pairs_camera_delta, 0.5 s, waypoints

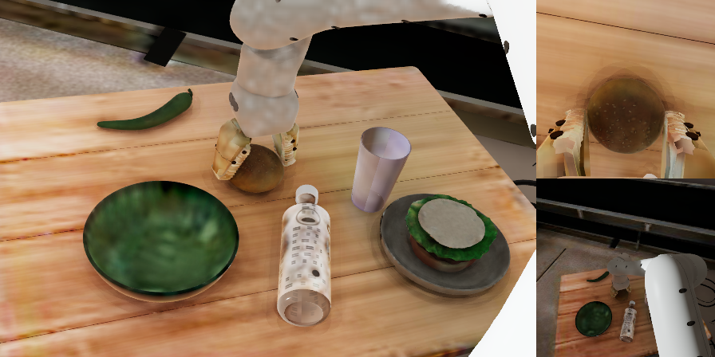R -21 -19 1041, -14 73 66, 87 -23 43, 90. Camera 704, 13 -73 -67

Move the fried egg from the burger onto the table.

position x=+0 y=+1 z=+1 rotation rx=+0.1 ry=+0.2 rz=-0.2 grip=+13
